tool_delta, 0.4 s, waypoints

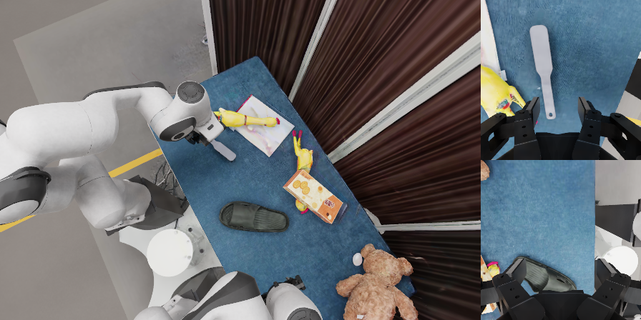R 109 859 -155, -2 100 2, -89 -1 -45, 85. L -121 994 349, -1 100 -1, -71 -1 -70, 47. Camera 1162, 1 97 25, 100 -1 0

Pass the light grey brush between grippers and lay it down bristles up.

L479472563501500486501
